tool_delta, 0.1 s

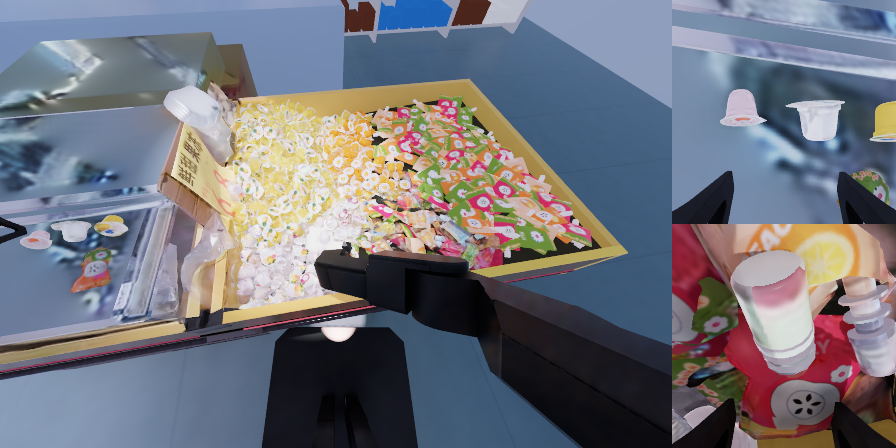R 59 710 180, 35 92 -16, 93 -36 -8, 54. L -616 351 177, -15 87 47, 95 -1 31, 60. Base. Camera 747, 1 87 50, 100 -1 0

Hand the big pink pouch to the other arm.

R489505496502497500494 L500521495499503502540 B500500500
